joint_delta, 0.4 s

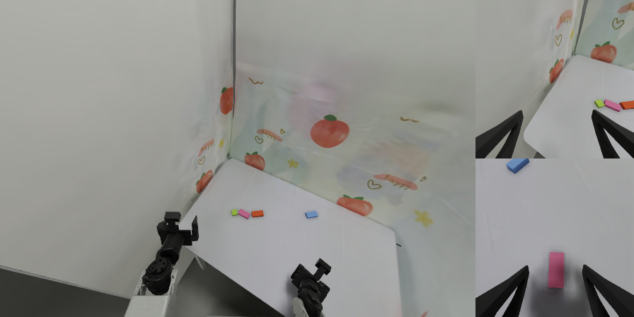R joints 38 4 6 116 -28 -22 -48, 296 -247 74, 49 -44 -75, -67 -74 0, 71. L joints -32 4 4 -126 5 27 1, 437 255 251, 92 0 -38, 0 -100 1, 89. Torso joints -170. Base. Camera 156 61 874, 70 -1 -71, 1 -100 3

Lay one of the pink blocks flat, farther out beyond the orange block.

R500494504495479510479501 B500500500
